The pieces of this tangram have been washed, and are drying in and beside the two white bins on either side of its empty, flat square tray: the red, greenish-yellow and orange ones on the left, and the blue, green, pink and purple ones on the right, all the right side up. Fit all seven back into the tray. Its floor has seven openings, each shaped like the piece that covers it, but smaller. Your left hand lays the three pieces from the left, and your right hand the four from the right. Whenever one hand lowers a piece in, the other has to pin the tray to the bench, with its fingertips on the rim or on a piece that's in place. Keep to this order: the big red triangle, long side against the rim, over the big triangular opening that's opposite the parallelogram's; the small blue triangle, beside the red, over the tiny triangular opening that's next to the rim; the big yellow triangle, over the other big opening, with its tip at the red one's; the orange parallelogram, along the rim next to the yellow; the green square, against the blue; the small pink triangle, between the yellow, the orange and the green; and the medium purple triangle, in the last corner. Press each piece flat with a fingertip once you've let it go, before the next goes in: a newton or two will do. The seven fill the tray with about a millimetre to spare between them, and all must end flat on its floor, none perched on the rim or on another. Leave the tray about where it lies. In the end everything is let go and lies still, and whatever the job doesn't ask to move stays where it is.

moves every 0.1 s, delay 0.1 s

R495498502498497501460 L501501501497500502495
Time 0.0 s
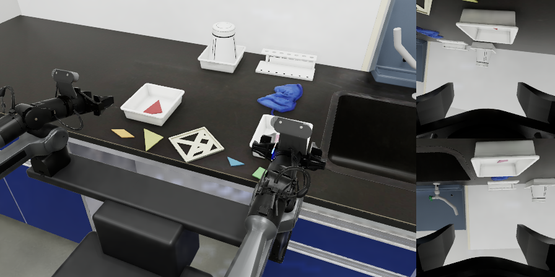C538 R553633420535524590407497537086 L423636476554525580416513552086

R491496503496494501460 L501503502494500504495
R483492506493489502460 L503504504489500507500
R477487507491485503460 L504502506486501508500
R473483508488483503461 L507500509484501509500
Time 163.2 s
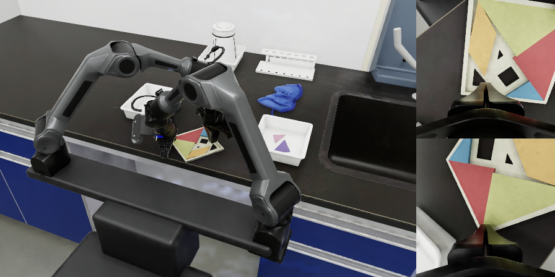C538 R471677478509582557493558419000 L505675472500600499442501582000

R501503498 L500510499
R501503498 L500510499
R501503498 L500510499
R501503498 L500509499
R501503498 L500509499
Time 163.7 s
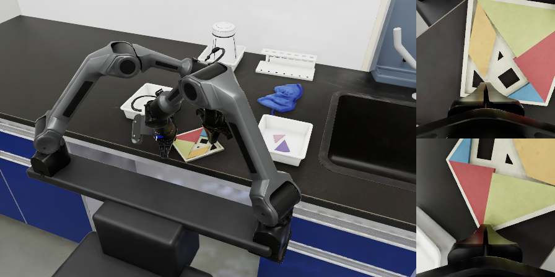C538 R471677478509582557493558419000 L505676472500600499442501582000

R501503498 L500508499
R501503498 L500508499
R501503498 L500506499
R501503498 L500504499
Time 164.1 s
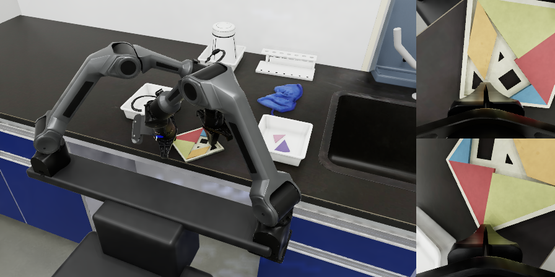C538 R471677478509582557493558419000 L505678472500600499442501582000

R501503498
R501503498
R501503498
R501503498 L499500499
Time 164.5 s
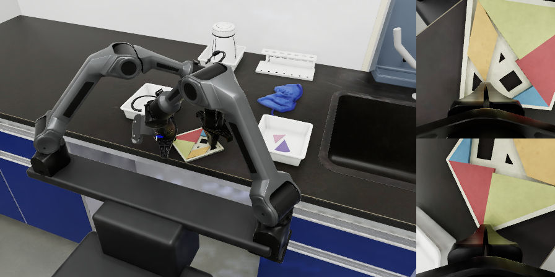C538 R471677478509582557493558419000 L505679472500600499442501582000

R501503498 L498500499
R501503498 L497500499
R501503498 L497498499
R501503498 L496498498
R501503498 L495498498
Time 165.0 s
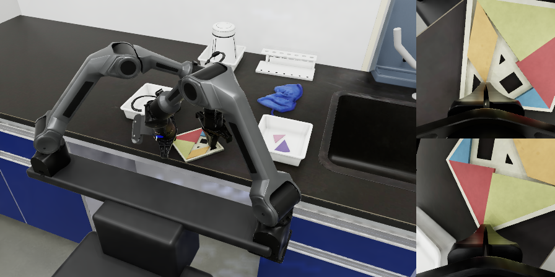C538 R471677478509582557493558419000 L505679471500600499442501582000

R501503498 L495498498
R501503498 L495498498
R501503498 L494498498
R501503498 L494498498
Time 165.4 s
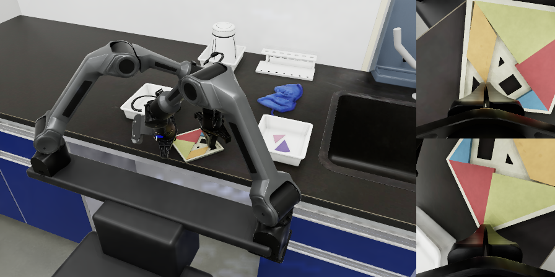C538 R471677478509582557493558419000 L504679471501600499443501582000

R501503498 L495498498
R501503498 L496498498
R501503498 L496498498
R501503498 L496498498
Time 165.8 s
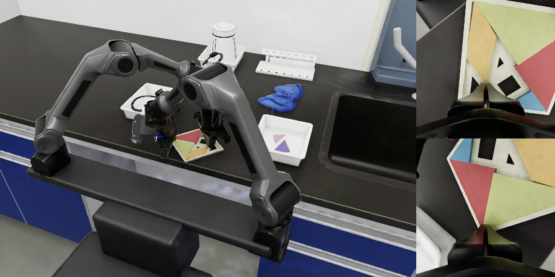C538 R471677478509582557493558419000 L503679471501600499443501582000

R501503498 L498498499
R501503498 L502497501
R501503499 L502495501
R501503498 L502494501
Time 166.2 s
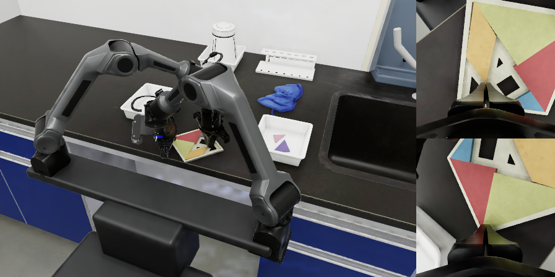C538 R471677478509582557494558419000 L503678471501600499443501582000

R501503498 L502493501
R501503498 L502492501
R501503498 L502493502
R501503499 L503494502
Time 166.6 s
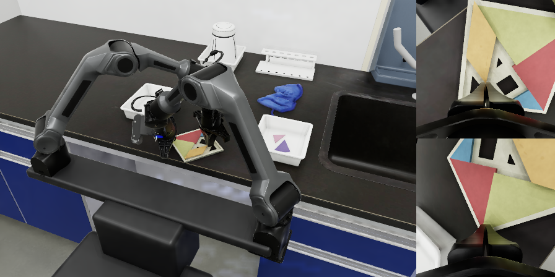C538 R471677478509582557494558419000 L503677470499600499443501582000

R501503499 L503495502
R501503498 L503495502
R501503498 L503495502
R501503498 L503495502
R501503499 L503496502
R501503498 L502496502
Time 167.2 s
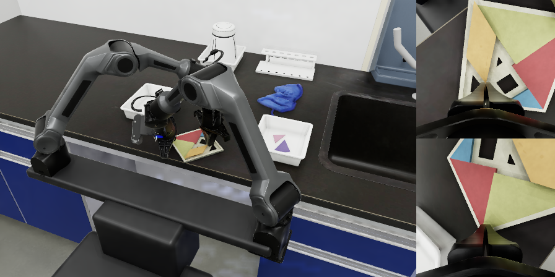C538 R471677478509582557494558419000 L503677471499600499443501582000

R501503498 L501498501
R501503499
R501503498
R501503498
R501504498 L501500502
R501503498 L501501502
R502503499 L501502502
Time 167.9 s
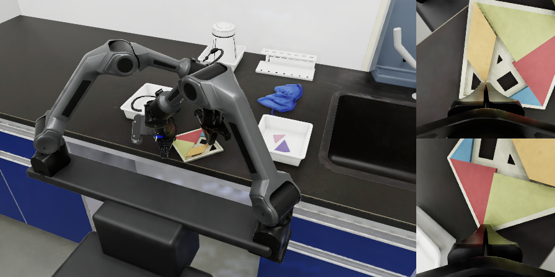C538 R471677478509582557494558419000 L504676471500600499443501582000

R501503498 L501504502
R501503498 L500506502
R502503498 L499507502
R501503499 L499509502
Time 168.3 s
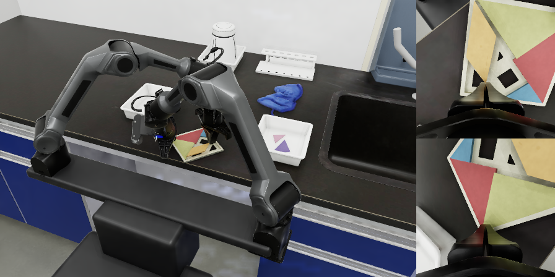C538 R471677478509582557494558419000 L504676471501600499443501582000

R501503498 L499510501
R501503498 L498511501
R502503498 L499510502
R501503498 L499510502
R501503498 L498510501
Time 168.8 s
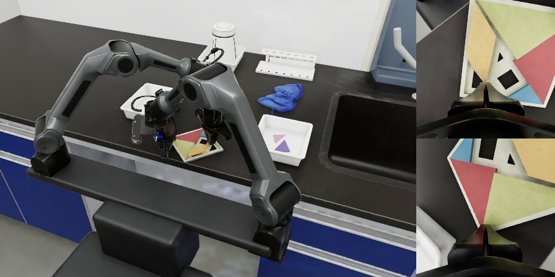C538 R471677478509582557494558419000 L504676471500600499443501582000

R502503498 L498509501
R501503498 L498508502
R501503498 L498508502
R502503499 L498507501
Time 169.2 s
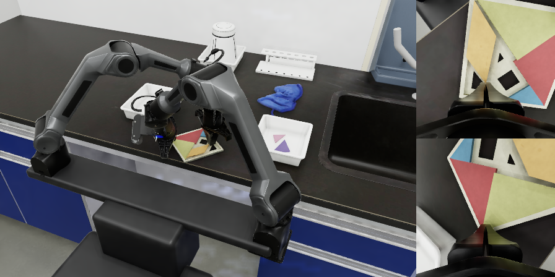C538 R471677478509582557494558419000 L504677471500600499442501582000

R501503498 L499505501
R501503498 L499503501
R502503498
R502503498
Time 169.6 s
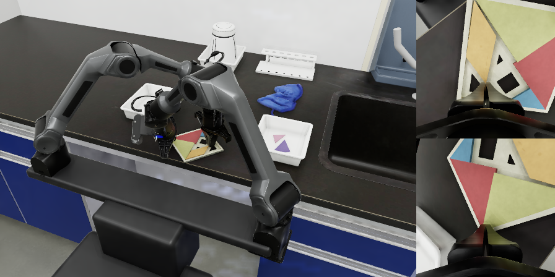C538 R471677478509582557494558419000 L504679471500600499442501582000

R501503498
R501503498
R502503498 L500499499
R501503498 L499499498
R501504498 L499499497
R502503499 L499499497500499500500
R501503498 L499499496
R501503498 L499498496
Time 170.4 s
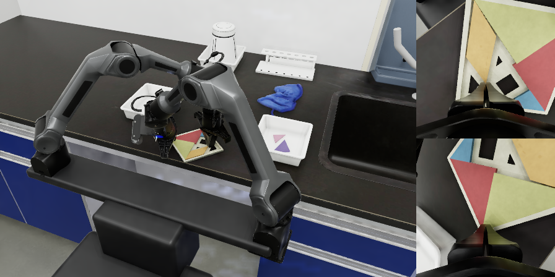C538 R471677478509582557494558419000 L503679471500600499442501582000

R502503498 L499498496
R501503498 L499499496
R501503498 L500498496
R501503498 L500498496
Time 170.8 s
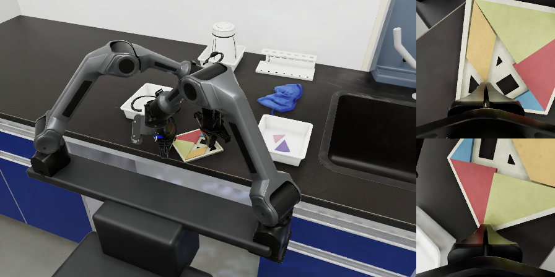C538 R471677478509582557494558419000 L503679471500600499442501581000

R501503498 L500498496
R501503499 L500499497
R501504498 L500499498
R501503498
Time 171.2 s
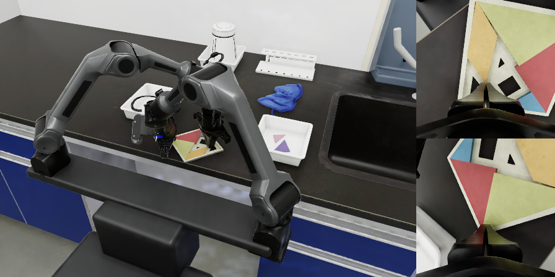C538 R471677478509582557494558419000 L503679470500600499441501581000

R501503498
R502503498 L500499500500500500514
R502503499 L500499500500500500508
R501503498
R501503498
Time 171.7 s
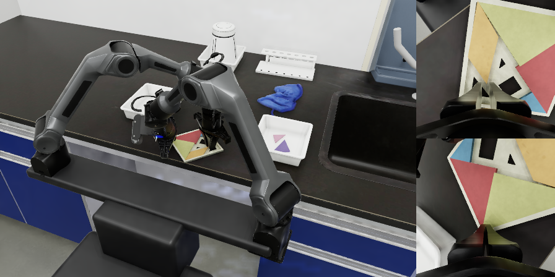C538 R471677478509582557494558419000 L503679470500600499442501581008

R502503498
R502503499
R501503498
R501503498
R502503498
R502503498 L501499502
R501503498 L503499502
R501503498 L503497502
R502503498 L503496502
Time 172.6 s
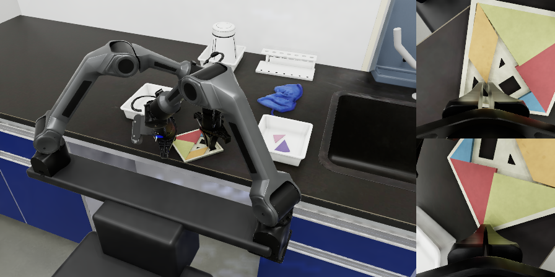C538 R471677478509582557494558419000 L503678470500600499442501581007

R501503499 L502496502
R501503498 L502495502
R501503498 L502496502
R501503498 L501498501
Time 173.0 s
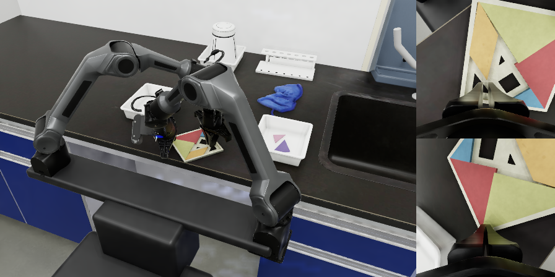C538 R471677478509582557494558419000 L504677470500600499441501581007

R501503498 L501499501
R501503499 L502499501
R501503499 L502499501
R501503498 L502499501
R501503498
R501503498
R501503499
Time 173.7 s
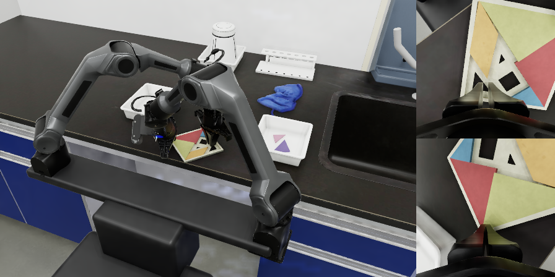C538 R471677478509582557494558419000 L504676470500600499441501581007

R501503498
R501503498
R501503498 L495501497501500499495
R501503498 L491501494501500498495
R501503498 L489501491502500497500
